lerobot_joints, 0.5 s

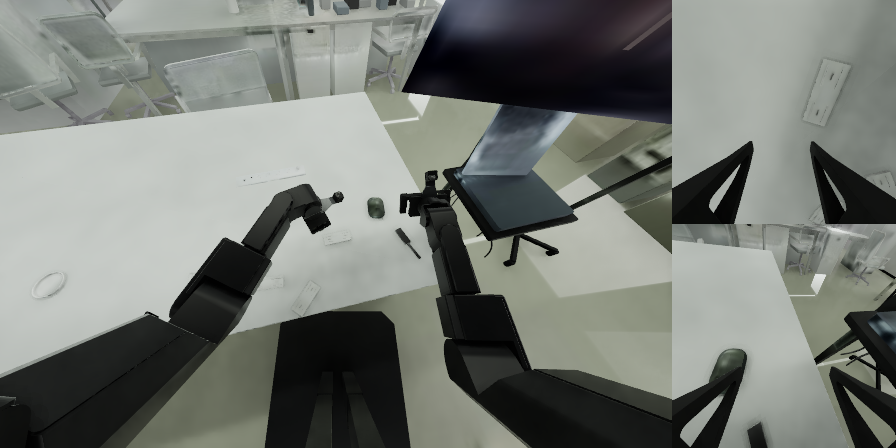R joints -6 8 1 -86 1 1 34, 613 -262 146, 85 -8 -51, 0 -99 15, 99. L joints 22 -8 -27 76 9 -37 -78, 546 82 86, 19 -8 -98, -87 -48 -13, 67. Torso joints 20. Base. Camera 218 22 650, 49 -1 -87, 0 -100 1
{"right_j1.pos": -6.2, "right_j2.pos": 7.9, "right_j3.pos": 0.5, "right_j4.pos": -86.2, "right_j5.pos": 0.9, "right_j6.pos": 0.5, "right_j7.pos": 33.6, "right_grip.pos": 99, "left_j1.pos": 22.0, "left_j2.pos": -7.8, "left_j3.pos": -26.9, "left_j4.pos": 75.6, "left_j5.pos": 8.7, "left_j6.pos": -37.5, "left_j7.pos": -77.9, "left_grip.pos": 67, "t1.pos": 20.0, "forward.pos": 0.0, "left.pos": 0.0, "turn_left.pos": 0.0}

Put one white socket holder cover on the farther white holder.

{"right_j1.pos": -6.2, "right_j2.pos": 7.9, "right_j3.pos": 0.5, "right_j4.pos": -86.2, "right_j5.pos": 0.9, "right_j6.pos": 0.5, "right_j7.pos": 33.6, "right_grip.pos": 99, "left_j1.pos": 26.9, "left_j2.pos": -4.2, "left_j3.pos": -32.5, "left_j4.pos": 67.8, "left_j5.pos": 13.5, "left_j6.pos": -42.3, "left_j7.pos": -83.1, "left_grip.pos": 68, "t1.pos": 20.0, "forward.pos": -0.2, "left.pos": 0.0, "turn_left.pos": 0.0}
